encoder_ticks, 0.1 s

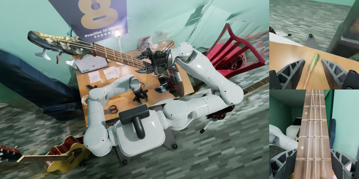R joints -39 1 49 -123 95 8 54, 302 -90 557, 6 100 -4, 100 -6 -1, 53. L joints 30 -89 20 -64 -17 -18 -67, 173 -125 27, -65 -21 -73, -31 95 0, 36. Camera 17 8 1245, 23 -7 -97, -31 -95 -1
1601,2063,2609,647,3125,2139,2664,53,2385,1037,2272,1322,1852,1847,1289,36

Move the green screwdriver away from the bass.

1603,2063,2612,651,3129,2139,2664,12,2401,1024,2282,1349,1863,1827,1294,36
